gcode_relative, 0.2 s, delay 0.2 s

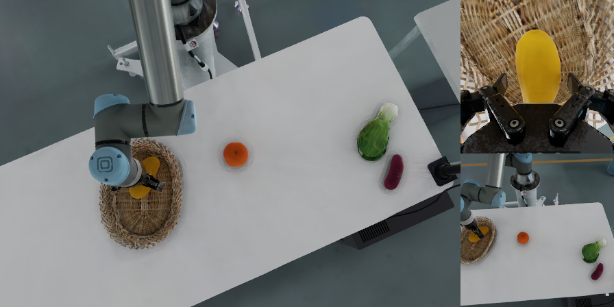R 567 -52 42, 0 0 -100, -37 -93 0, 87. Camera 633 205 1073, -15 -1 -99, -6 100 0

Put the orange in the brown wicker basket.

G91 G1 X-15.4 Y41.2 Z20.0 A-0.9 B-1.8 C0.0 S87.8
